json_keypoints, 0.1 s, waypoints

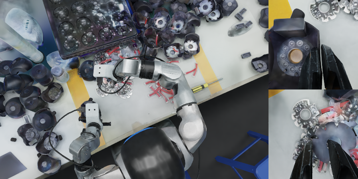R 317 -4 70, 11 32 -94, 85 -52 -8, 19. L 236 109 47, 57 -30 -76, -45 -90 1, 3. Camera 102 8 958, 15 -8 -99, -47 -88 0
{"right": {"points": [303.9, -42.1, 182.9, 300.5, 6.5, 71.5, 333.7, -13.7, 68.5]}, "left": {"points": [167.4, 144.0, 138.8, 231.2, 98.4, 47.2, 241.3, 118.7, 47.0]}}

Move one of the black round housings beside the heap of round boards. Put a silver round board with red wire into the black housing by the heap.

{"right": {"points": [303.6, -42.8, 182.1, 302.9, 4.3, 70.6, 329.5, -12.0, 67.9]}, "left": {"points": [169.1, 116.9, 131.4, 232.2, 70.6, 39.9, 241.2, 88.5, 39.3]}}
